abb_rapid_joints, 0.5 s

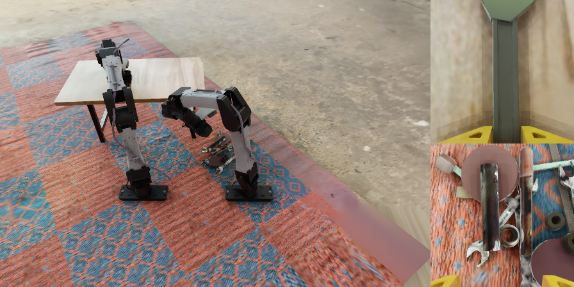R joints 57 103 86 -87 35 113, 233 -34 166, 38 -47 -80, -78 -63 0, 41. L joints 20 95 109 -72 8 14, 379 329 300, 53 4 -85, 7 -100 -1, 13. Camera -741 -84 990, 73 0 -68, 0 -100 0
T_ROB_R: MoveAbsJ [57.1,102.7,85.9,-86.7,35.3,112.7], vmax, fine, tool0;
T_ROB_R: g_MoveTo 41.1;
T_ROB_L: MoveAbsJ [19.9,95.3,108.6,-72.1,8.4,13.8], vmax, fine, tool0;
T_ROB_L: g_MoveTo 12.7;

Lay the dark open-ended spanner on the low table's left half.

T_ROB_R: MoveAbsJ [51.9,102.8,77.5,-75.8,38.5,107.3], vmax, fine, tool0;
T_ROB_R: g_MoveTo 41.3;
T_ROB_L: MoveAbsJ [20.0,95.3,109.1,-72.2,8.4,13.5], vmax, fine, tool0;
T_ROB_L: g_MoveTo 8.0;
